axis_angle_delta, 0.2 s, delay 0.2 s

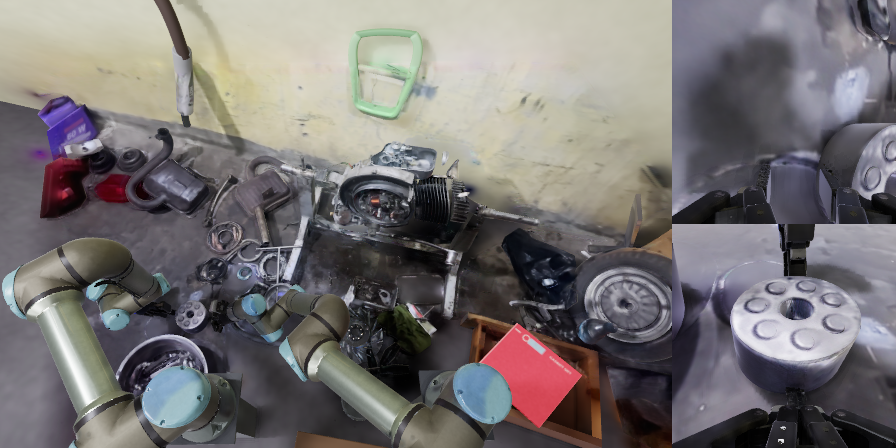R 374 478 15, 7 71 -71, 100 -9 0, 0. L 393 650 31, 2 -46 -89, 2 -89 46, 42. Camera -114 -8 1547, 52 -1 -85, -1 -100 0

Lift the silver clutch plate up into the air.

right gripper: 0.0
left position: 0.0 -0.3 -0.3; rotation: -0.17 0.24 0.96 3.5; gripper: 4.2
